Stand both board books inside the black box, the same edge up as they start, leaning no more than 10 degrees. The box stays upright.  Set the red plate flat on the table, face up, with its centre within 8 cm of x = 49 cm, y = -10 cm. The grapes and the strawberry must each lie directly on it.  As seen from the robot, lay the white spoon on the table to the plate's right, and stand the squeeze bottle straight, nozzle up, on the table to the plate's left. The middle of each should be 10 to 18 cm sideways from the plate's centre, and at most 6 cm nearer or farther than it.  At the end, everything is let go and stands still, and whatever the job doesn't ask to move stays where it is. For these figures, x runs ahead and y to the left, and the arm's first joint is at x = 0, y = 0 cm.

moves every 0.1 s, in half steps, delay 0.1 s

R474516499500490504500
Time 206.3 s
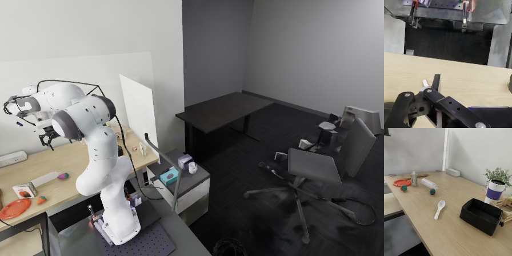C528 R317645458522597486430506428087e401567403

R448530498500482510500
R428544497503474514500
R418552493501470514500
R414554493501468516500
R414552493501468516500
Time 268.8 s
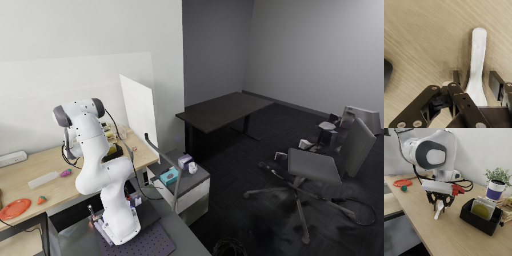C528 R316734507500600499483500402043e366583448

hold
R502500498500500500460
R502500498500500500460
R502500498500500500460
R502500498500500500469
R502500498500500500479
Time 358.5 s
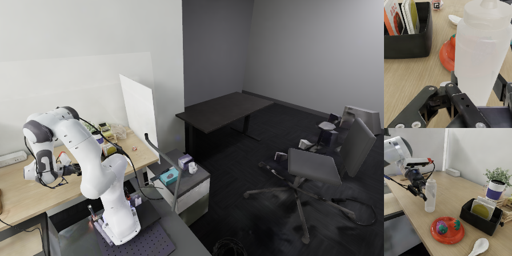C528 R318716496562545564572500431048e345589427

R498518506504502494490
R498516506504502494490
R496510506504500494490
R496506506
R494502506
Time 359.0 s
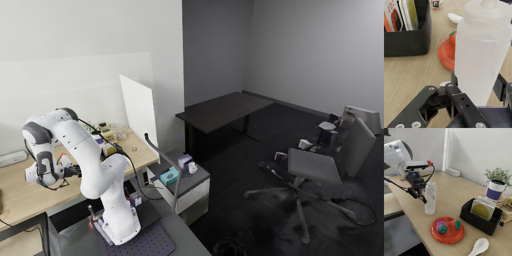C528 R319718496562544565572500431048e343591428

R494500506
R496498506
R496500506
R496500504
hold
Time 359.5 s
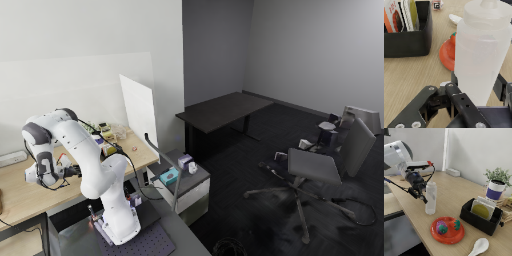C528 R318718497563543565572500431048e342591428

hold
hold
hold
hold
hold
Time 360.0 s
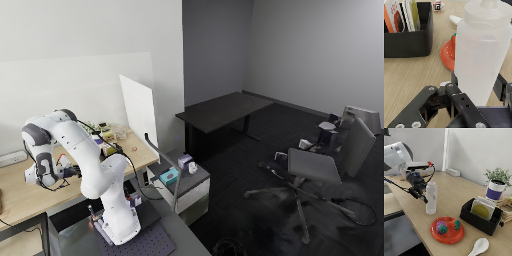C528 R318718497563542566572500431048e341592428

R502498498498502500540
R502500498498502500540
R502500498498502500540
R502500496498500500532
R502500496498500500523
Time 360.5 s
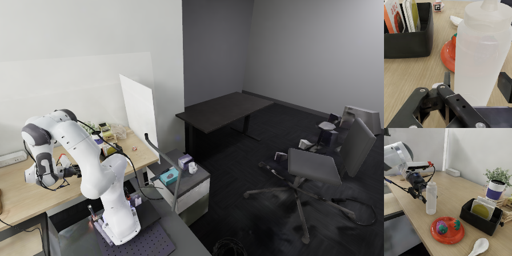C528 R318718497563542566572500431078e341592428

R502500496498500500514
R502500496498500500505
R502500496
hold
hold
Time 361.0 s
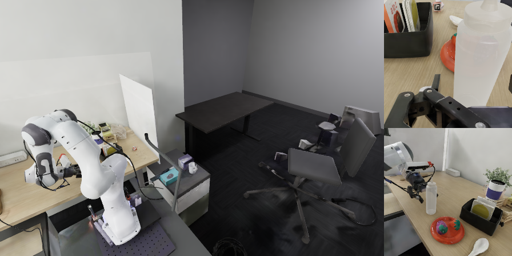C528 R318718497563542565572499431087e342591427

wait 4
R477474475
R454450450
R437420434
R429402431
R440386442
R452378456
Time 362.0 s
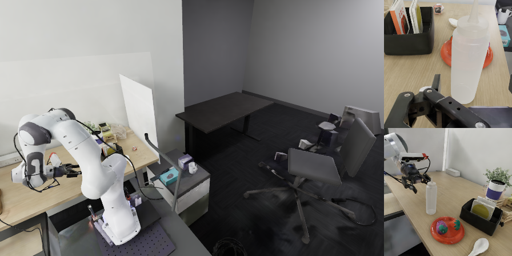C528 R308705486562542566573499431087e345588423

R471414479
R486450495
R496484504
R500500506
R502506506
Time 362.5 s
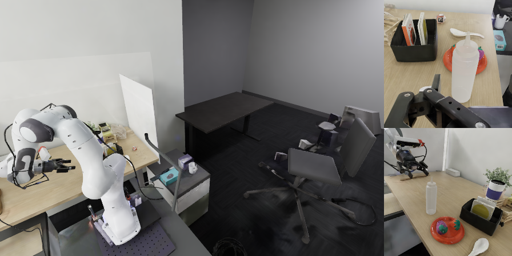C528 R305693482562543566573500431087e349583420

R502506506
R500506506
R498506506
R496504504
R494500504
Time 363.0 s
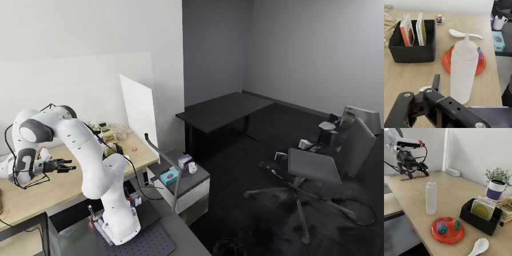C528 R305694483563542565572499431087e349584420

R494498502
R496498500
hold
hold
hold
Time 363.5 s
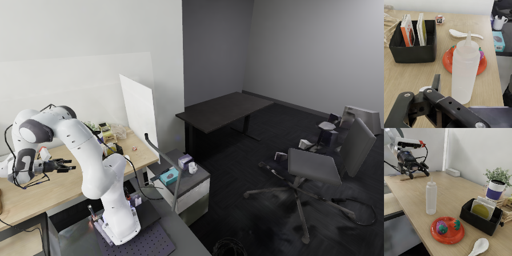C528 R305694483563542565572499431087e348584420

hold
hold
hold
hold
hold
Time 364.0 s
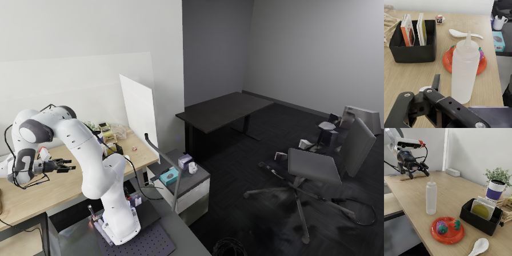C528 R305694483563542565572499431087e348584420

hold
hold
hold
hold
hold
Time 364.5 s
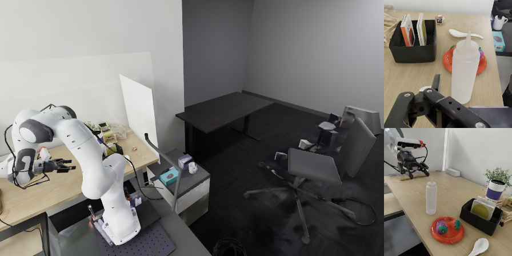C528 R305694483563542565572499431087e348584420

done
